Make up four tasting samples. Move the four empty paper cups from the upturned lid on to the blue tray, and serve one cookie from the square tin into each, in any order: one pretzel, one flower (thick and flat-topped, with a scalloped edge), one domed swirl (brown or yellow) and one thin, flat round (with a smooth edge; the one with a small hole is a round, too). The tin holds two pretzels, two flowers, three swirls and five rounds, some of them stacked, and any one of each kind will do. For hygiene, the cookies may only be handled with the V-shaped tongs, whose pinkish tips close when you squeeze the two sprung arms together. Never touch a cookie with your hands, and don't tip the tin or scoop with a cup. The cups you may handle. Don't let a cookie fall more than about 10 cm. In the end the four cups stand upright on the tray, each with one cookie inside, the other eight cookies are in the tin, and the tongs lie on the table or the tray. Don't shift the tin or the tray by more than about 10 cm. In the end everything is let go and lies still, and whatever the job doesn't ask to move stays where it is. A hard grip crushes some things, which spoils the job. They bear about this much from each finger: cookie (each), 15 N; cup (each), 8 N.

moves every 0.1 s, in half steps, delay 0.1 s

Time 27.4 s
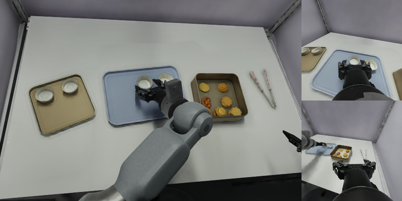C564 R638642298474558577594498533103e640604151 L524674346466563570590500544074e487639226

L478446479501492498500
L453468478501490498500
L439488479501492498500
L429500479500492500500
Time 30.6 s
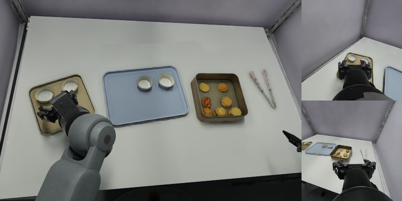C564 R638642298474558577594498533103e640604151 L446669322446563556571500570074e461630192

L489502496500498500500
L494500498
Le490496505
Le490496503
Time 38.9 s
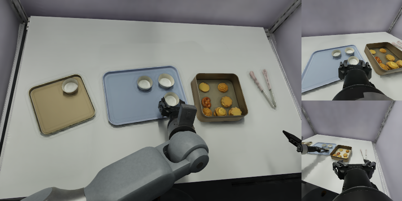C564 R638642298474558577594498533103e640604151 L551678332507563577600500491071e463630231

L498502499
L498504499
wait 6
L498478493500494500500
L498454489500488500500
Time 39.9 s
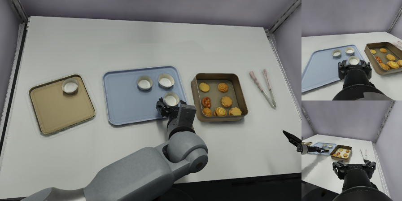C564 R638642298474558577594498533103e640604151 L550678331506563577600500492074e464630231

L488442487501482498500
L470444489501478498500
L449468494501480498500
L440486501501482498500
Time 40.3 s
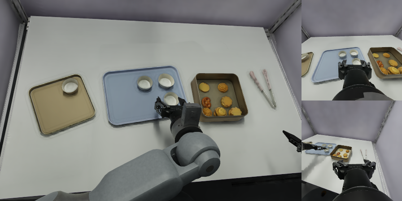C564 R638642298474558577594498533103e640604151 L544668329495563578600500507074e466632228

L423500501500480500500e495508456
L426498502500480500500e501510451
L429500501498480499500
L428496505501480498500
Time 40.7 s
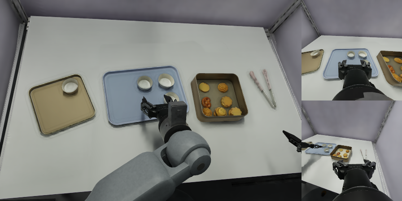C564 R638642298474558577594498533103e640604151 L529668329484563576598500521074e465633221

L424498503501480498500e497504463
L425500501500482500500e506508457
L429500501500482500500
L428500503500480500500
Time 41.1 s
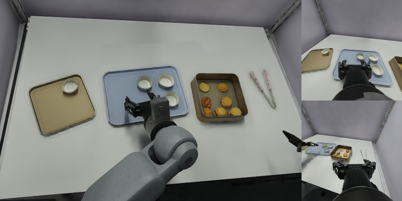C564 R638642298474558577594498533103e640604151 L514668330474563573594500533074e464633215

L424500503500480500500
L424500503500480500500e515508467
L423500501500480500500e525512462
L430504499499480497500
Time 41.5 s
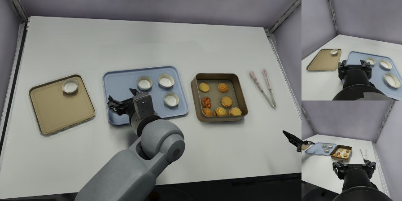C564 R638642298474558577594498533103e640604151 L500668330465563570590500544074e464633211

L424502503500480500500
L424500503500480500500
L423502501500480500500e523510479
L426500502500482500500e532514478
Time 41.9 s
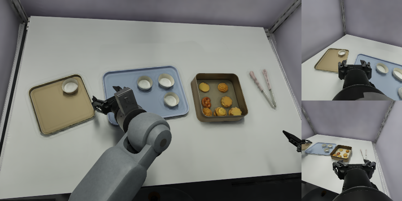C564 R638642298474558577594498533103e640604151 L483668331455562564582500558074e466634208

L458506497498488499500
L461502500500490500500
L461502500500490500500
L461500502500490500500e521508495
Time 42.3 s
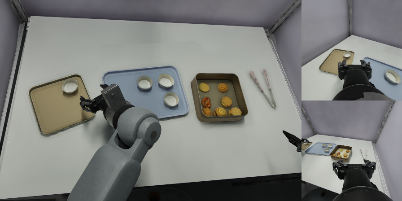C564 R638642298474558577594498533103e640604151 L475669331451563560578500563074e470636205

L468500501500490500500e526510495
L477502500499492497500
L477500500500494500500
L480500501500494500500
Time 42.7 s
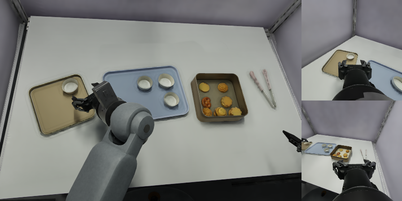C564 R638642298474558577594498533103e640604151 L469669331448563557574500568074e472637205

L487500499
L489498500
L491498501e513504499
L487498501500496500500e515506499
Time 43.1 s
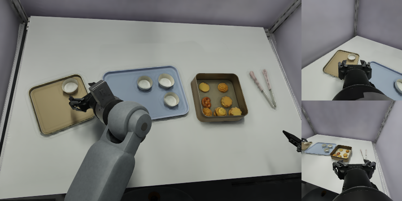C564 R638642298474558577594498533103e640604151 L466669331446563556573500569074e472637205

L489500500
L489500500500496500500
L491498501
L496498500
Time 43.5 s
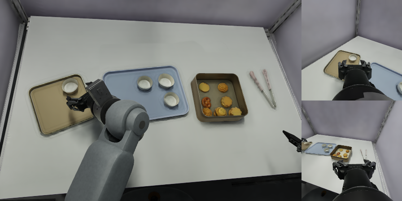C564 R638642298474558577594498533103e640604151 L465669331445563555571500570074e474637205

hold
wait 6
L488514515
L475528527
L462540533500500500495
